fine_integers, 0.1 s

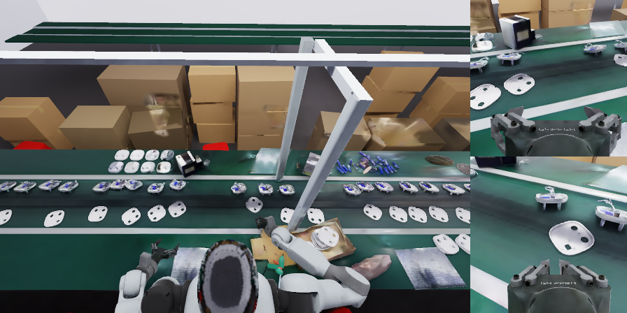R 487 -167 52, 68 30 -67, 40 -92 0, 17. L 301 331 169, 79 -23 -57, -28 -96 1, 102. Camera -93 -10 1314, 66 -1 -75, -1 -100 1
48695,-16750,5245,-26680,-5606,-11872,1676,30096,33069,16860,26385,-3693,13888,10180

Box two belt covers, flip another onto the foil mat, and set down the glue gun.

50796,-15423,4641,-26780,-5421,-11953,1818,30096,33068,16860,26385,-3693,13888,10180
